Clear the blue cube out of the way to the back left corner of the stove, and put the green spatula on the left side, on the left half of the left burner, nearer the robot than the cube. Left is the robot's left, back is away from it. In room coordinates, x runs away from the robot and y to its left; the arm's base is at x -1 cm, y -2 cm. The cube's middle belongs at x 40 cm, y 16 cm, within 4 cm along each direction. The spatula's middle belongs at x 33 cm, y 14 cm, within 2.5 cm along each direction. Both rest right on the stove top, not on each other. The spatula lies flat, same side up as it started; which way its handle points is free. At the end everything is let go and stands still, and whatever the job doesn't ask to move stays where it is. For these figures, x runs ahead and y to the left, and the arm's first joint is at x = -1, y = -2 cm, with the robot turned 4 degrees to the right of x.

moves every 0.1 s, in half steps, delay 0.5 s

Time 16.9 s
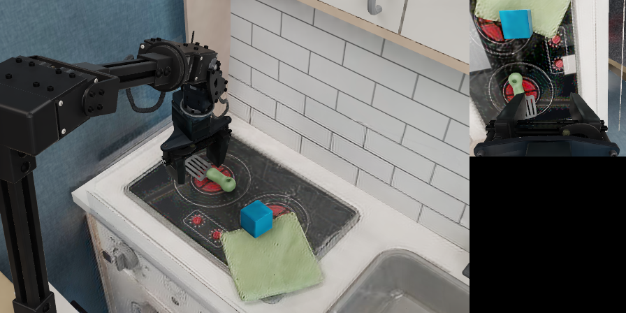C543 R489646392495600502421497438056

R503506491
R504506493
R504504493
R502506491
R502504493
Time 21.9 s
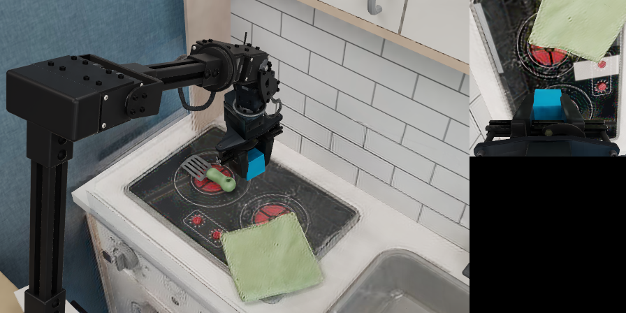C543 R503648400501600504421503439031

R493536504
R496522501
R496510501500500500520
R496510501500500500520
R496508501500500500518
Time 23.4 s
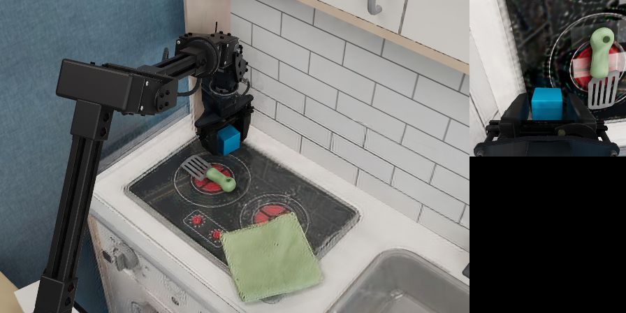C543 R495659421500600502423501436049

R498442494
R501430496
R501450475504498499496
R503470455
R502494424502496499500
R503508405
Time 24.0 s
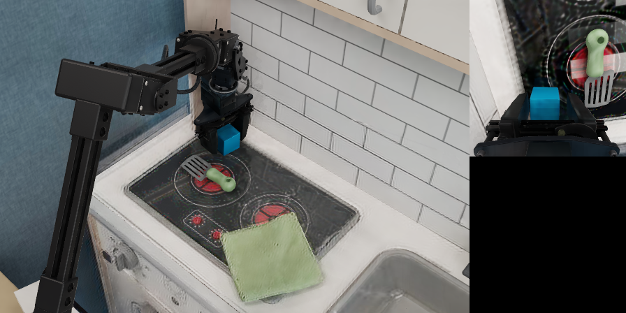C543 R495655421499600501423500436049

R506506417500498500500
R511498438
R508496470
R505494488
R505496496
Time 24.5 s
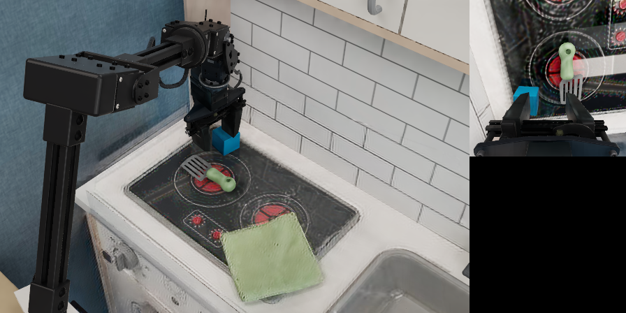C543 R492651411499600502425501434047

R506496498
R506496498
R506496498
R504496499
R501496498
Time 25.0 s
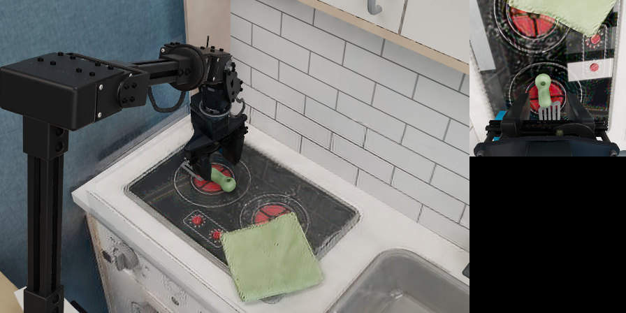C543 R493652401499600501425500434047

hold
hold
hold
hold
R502520499500496500500
R504540499500492500500
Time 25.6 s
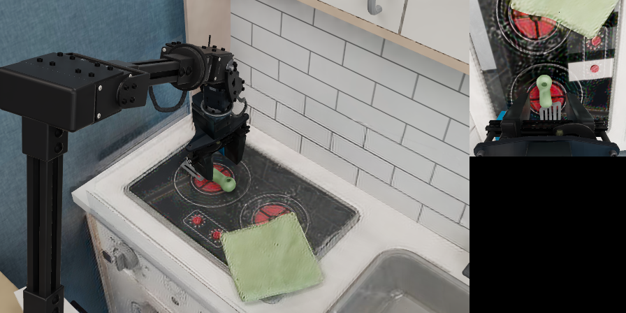C543 R493651401500600502425501434047

R503546497
R501550496
R499532496497502503493
R499520496497502503493
R499512498498500501490
R499510498500500500493
R499508498498500501463
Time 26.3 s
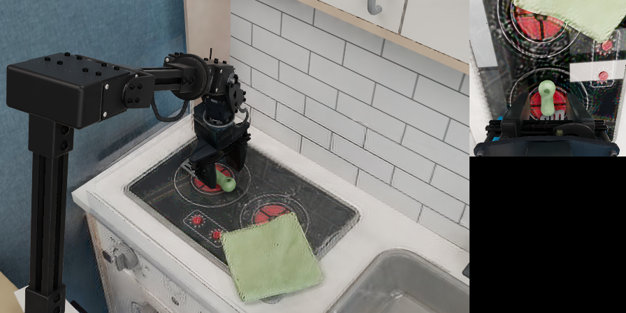C543 R494658401501600504427503431047

R499506498498500501466
R500504500498500501480
R498504501499500502481
R498504501499500502481
R499504498498500501481
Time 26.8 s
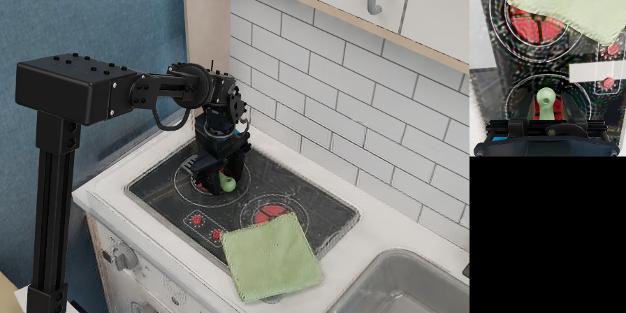C543 R494660401501600503427502431028

R499490498
R500474500
R498460501
R500450506
R500462508
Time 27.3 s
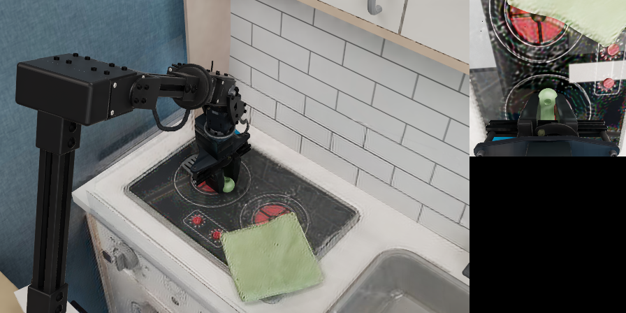C543 R494660401501600503428502431020

R500478506
R499490502
R499490502
R499490502
R497490503
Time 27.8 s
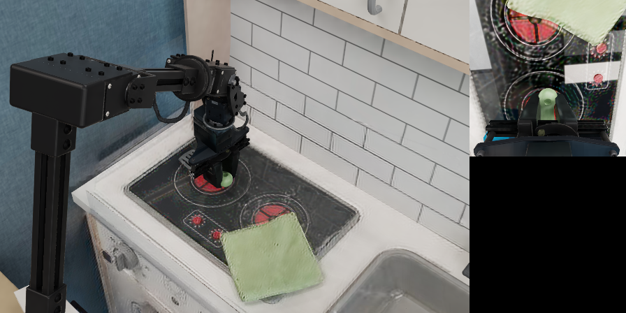C543 R494655400499600501428500431020

R499492502
R499496502
hold
hold
hold
R489502512
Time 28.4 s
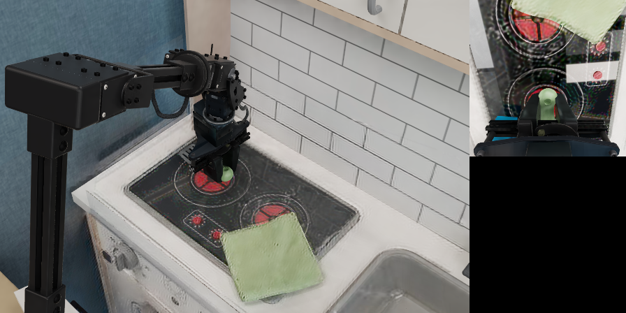C543 R494654401499600501428500431020

R477506521
R474518525
R470532524
R479542515
R488542510
R494530502
R496520499
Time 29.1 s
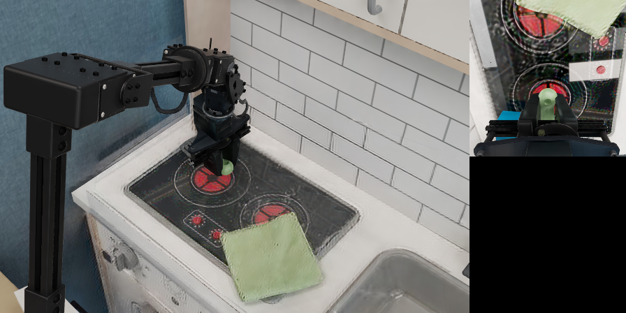C543 R493653403500600503427502432020

R496512501500500500520
R496508501500500500520
R496508499500500500518
R496508499
R496506499
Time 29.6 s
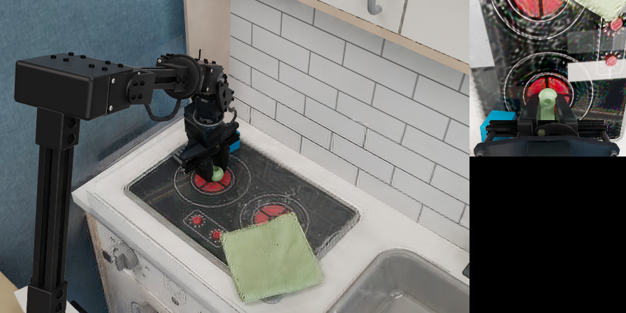C543 R490659405500600502428501431020

R498506499
R498504499
hold
hold
hold
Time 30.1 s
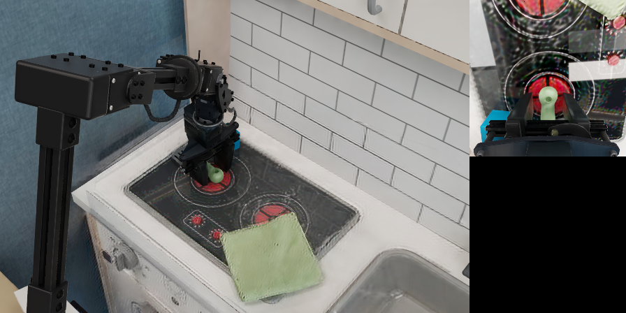C543 R490660406500600503428502431039

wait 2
R500478500
R500456500
R501428502
R504406505
R504412507506502498517
R504430505504502499517
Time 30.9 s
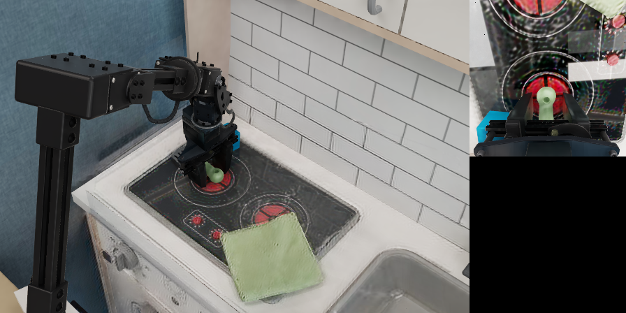C543 R490660406500600502428501431039

R502460501502500499510
R505482503
R504492501
R504494501
R504492499
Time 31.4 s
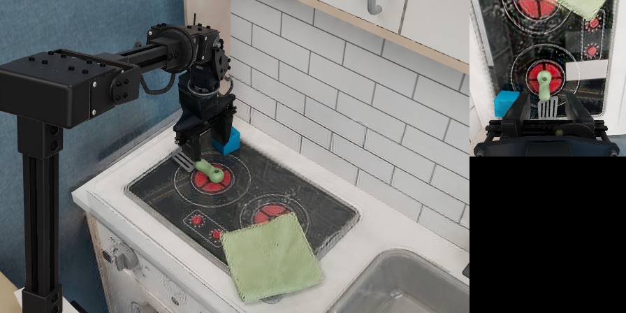C543 R489646405499600501428500431050

R502492499
R502494499
R502496501
hold
hold
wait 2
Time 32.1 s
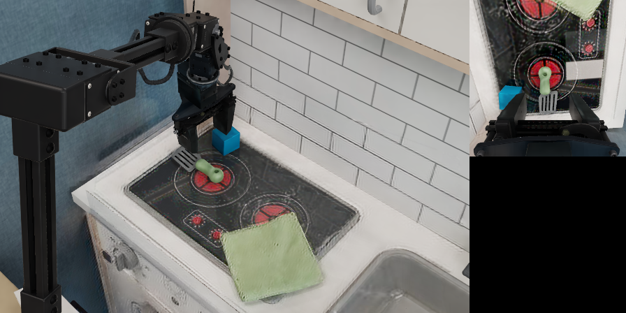C543 R489643405499600501428500431055

hold
hold
hold
hold
hold
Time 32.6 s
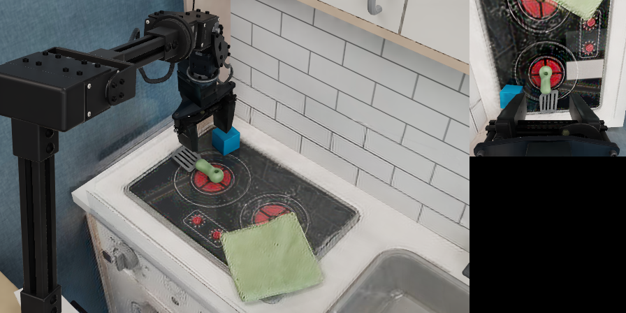C543 R489642406499600502428501431055

hold
hold
hold
hold
hold
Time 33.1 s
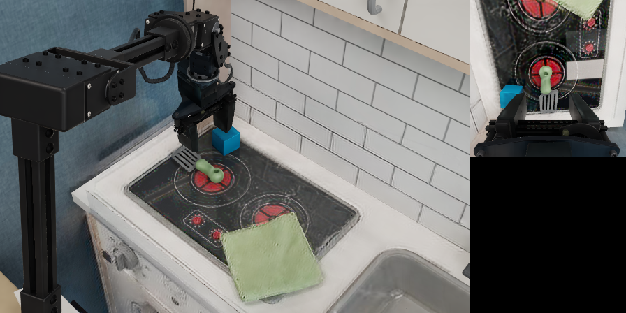C543 R489642406499600502428501431055

done
